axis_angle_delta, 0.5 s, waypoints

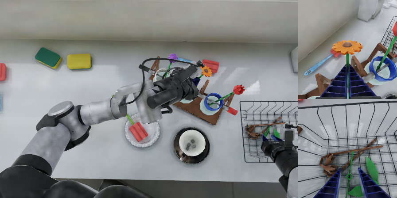R 517 -397 46, 61 27 -74, 41 -91 0, 39. L 549 -26 205, 74 -42 -52, -48 -88 3, 5. Camera 196 3 1002, 24 12 -96, 45 -89 0

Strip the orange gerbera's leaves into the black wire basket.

right position: 0.0 0.0 0.0; rotation: 0.44 -0.90 0.00 0.1; gripper: 4.0
left position: -0.3 0.1 -0.6; rotation: -0.37 -0.93 -0.01 3.0; gripper: 0.0
